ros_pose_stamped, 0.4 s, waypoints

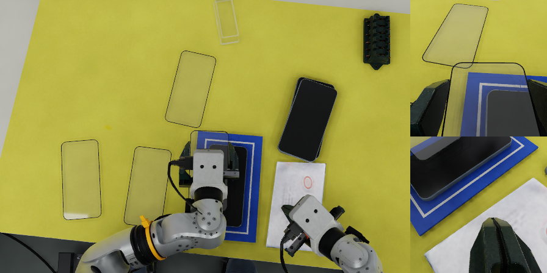R 208 -167 42, 48 59 -65, 77 -64 -1, 0. L 313 -21 40, 88 4 -48, 4 -100 0, 70. Camera 144 -25 976, 20 1 -98, 7 -100 0
right_pose: {position: {x: 0.2075, y: -0.1672, z: 0.0419}, orientation: {x: -0.824, y: -0.386, z: -0.375, w: 0.180}}
right_gripper: {position: 0.0000}
left_pose: {position: {x: 0.3126, y: -0.0212, z: 0.0400}, orientation: {x: -0.860, y: -0.018, z: -0.509, w: 0.011}}
left_gripper: {position: 0.0702}

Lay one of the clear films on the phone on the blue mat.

right_pose: {position: {x: 0.2075, y: -0.1672, z: 0.0419}, orientation: {x: -0.823, y: -0.386, z: -0.375, w: 0.179}}
left_pose: {position: {x: 0.2984, y: -0.0418, z: 0.0383}, orientation: {x: -0.860, y: 0.001, z: -0.511, w: 0.003}}
left_gripper: {position: 0.0598}
